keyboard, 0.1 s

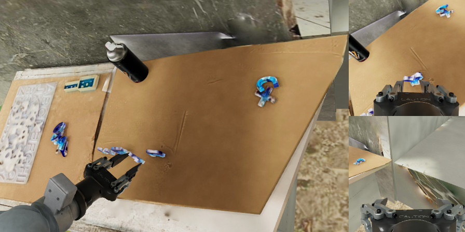R 372 481 46, -26 58 77, 95 -1 32, 101. L -402 607 217, 23 75 62, 69 33 -65, 36. Camera 704, -40 82 42, 90 44 0

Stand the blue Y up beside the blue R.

L> d9 f2 s3 k1 q3 l3 x3
